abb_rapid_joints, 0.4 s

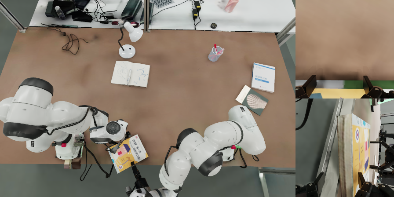R joints 104 59 28 -92 -86 89 60, -180 72 5, 81 41 -42, 37 20 91, 68. L joints -87 11 -8 -161 -10 170 -110, -22 162 18, -4 -1 -100, 44 -90 -1, 89. Camera -180 -2 1216, 37 -1 -93, 1 -100 2
T_ROB_R: MoveAbsJ [104.3,59.2,28.3,-91.9,-85.7,89.5,60.4], vmax, fine, tool0;
T_ROB_R: g_MoveTo 67.8;
T_ROB_L: MoveAbsJ [-87.2,10.6,-8.3,-160.8,-10.5,170.5,-109.6], vmax, fine, tool0;
T_ROB_L: g_MoveTo 88.8;

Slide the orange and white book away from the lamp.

T_ROB_R: MoveAbsJ [104.1,58.7,28.4,-92.6,-85.6,89.6,60.3], vmax, fine, tool0;
T_ROB_R: g_MoveTo 68.3;
T_ROB_L: MoveAbsJ [-91.9,14.8,-6.0,-156.6,-8.0,170.9,-115.5], vmax, fine, tool0;
